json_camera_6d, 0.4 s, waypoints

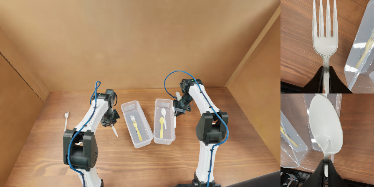R 226 131 857, -27 73 63, 96 24 14, 6. L -171 185 816, -1 64 77, 86 -38 33, 9. Camera 891, 1 -66 -75
{"right": {"position": [0.226, 0.131, 0.857], "rotation": [0.048, -0.642, 0.765, 0.961, 0.237, 0.138], "gripper": 0.006}, "left": {"position": [-0.171, 0.185, 0.816], "rotation": [-0.503, -0.665, 0.553, 0.864, -0.379, 0.330], "gripper": 0.009}}

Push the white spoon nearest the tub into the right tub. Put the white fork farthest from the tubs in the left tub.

{"right": {"position": [0.183, 0.171, 0.895], "rotation": [0.123, -0.651, 0.749, 0.990, 0.026, -0.140], "gripper": 0.000}, "left": {"position": [-0.052, 0.170, 0.848], "rotation": [-0.400, -0.684, 0.610, 0.917, -0.292, 0.273], "gripper": 0.000}}
